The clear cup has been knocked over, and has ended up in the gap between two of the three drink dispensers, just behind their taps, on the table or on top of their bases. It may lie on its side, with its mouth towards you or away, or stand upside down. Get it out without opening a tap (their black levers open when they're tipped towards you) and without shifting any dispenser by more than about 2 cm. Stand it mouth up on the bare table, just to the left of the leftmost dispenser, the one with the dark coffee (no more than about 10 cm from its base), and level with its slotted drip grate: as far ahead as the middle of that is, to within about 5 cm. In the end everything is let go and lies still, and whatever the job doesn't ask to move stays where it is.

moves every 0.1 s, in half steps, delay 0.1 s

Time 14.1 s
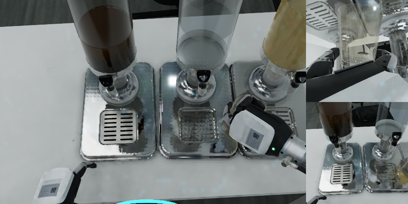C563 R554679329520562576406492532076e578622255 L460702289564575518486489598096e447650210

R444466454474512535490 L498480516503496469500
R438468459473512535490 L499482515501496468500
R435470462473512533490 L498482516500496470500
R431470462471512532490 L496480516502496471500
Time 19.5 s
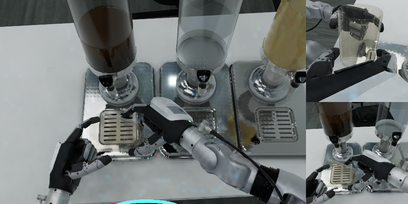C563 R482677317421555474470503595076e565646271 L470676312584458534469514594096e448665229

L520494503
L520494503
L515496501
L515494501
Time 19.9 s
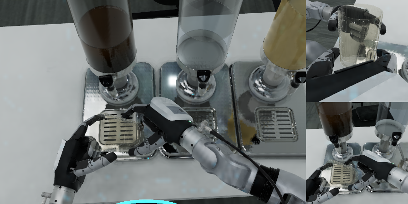C563 R482677317421555474470503595076e565646271 L472675313584459534469514594096e448665229

L516494502
L515496501
L511498500
L507500498
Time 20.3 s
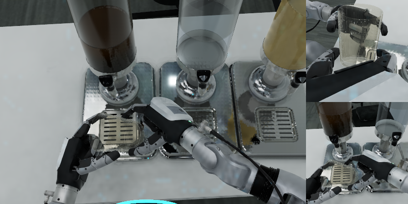C563 R482677317421555474470503595076e565646271 L474674313585459534469514594096e449665229

L507498498500500500460
L505498498500500500460
L505500498500500500460
L503500499500500500460
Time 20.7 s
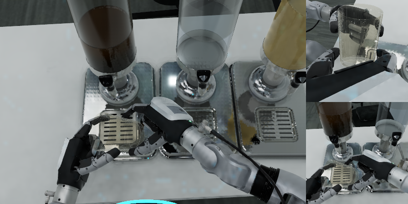C563 R483677317421555474471503596076e565646271 L474674313585459534469514594082e449665229

L503500499500500500460
hold
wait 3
R498500499499500502525
R498500499499500502525
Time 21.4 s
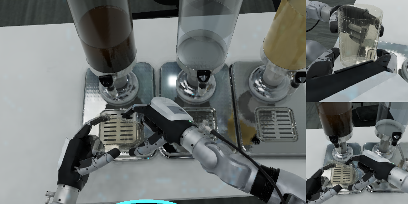C563 R483677317421555474470503595076e565646271 L474674313585459534469514594082e449665228

R498500499499500502520
R504508499499502497506
R506510500 L497496501
R506510500 L497496501
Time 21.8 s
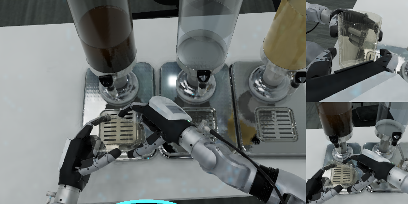C563 R482676317420554475471502596089e565647271 L475674313585459534469515594082e449665228

R503506499
R514494503 L479502505498496510490
R528486506 L462506510493490519490
R545468512 L441512517489484530490
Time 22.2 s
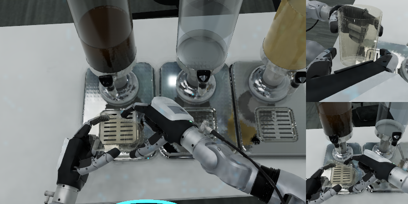C563 R485677317421556475472503596089e566645270 L472675314586463536467514593082e447664228

R552452515 L428514523485480535490
R535462510 L418514526484480539490
R511474504500498506500 L414514526483478541490
R497488501 L412514526485476541490
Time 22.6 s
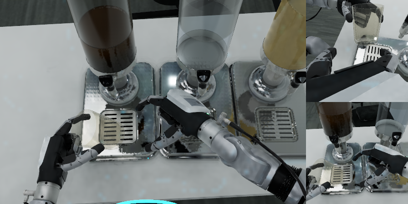C563 R492672319421556475471503596089e570641268 L462678317587483546456515589082e442661227

R501494504 L410514525484476543490
R501496504 L408514526484476543490
R501496504 L405512527484476543490
R499496502 L405518527484474543490
